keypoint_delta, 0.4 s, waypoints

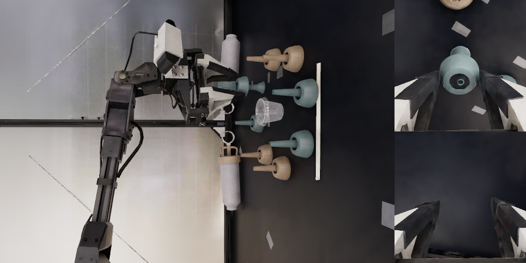R -441 47 293, -27 88 -39, -81 -43 -40, 48. L -500 146 78, 0 100 1, 50 1 -86, 36. Camera 198, -99 14 -2, 14 99 0

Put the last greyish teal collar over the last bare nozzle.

R500498499503502501496497497 L500520500495500508506500490
